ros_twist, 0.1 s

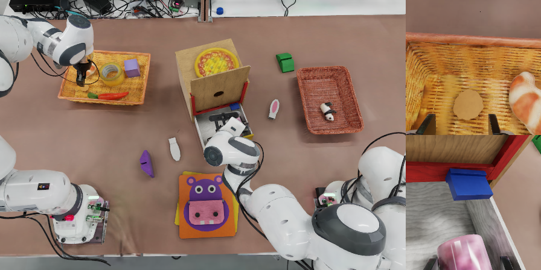R 326 -126 42, 62 -35 -71, -5 -91 41, 61. L 544 578 86, -6 41 -91, 100 3 -5, 52. Camera -98 23 1034, 35 0 -94, -1 -100 -1

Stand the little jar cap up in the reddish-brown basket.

right_twist: {linear: {x: 0.000, y: 0.004, z: -0.002}, angular: {x: 0.00, y: 0.00, z: 0.00}}
right_gripper: {position: 0.062}
left_twist: {linear: {x: -0.001, y: -0.005, z: 0.000}, angular: {x: 0.00, y: 0.00, z: 0.00}}
left_gripper: {position: 0.053}
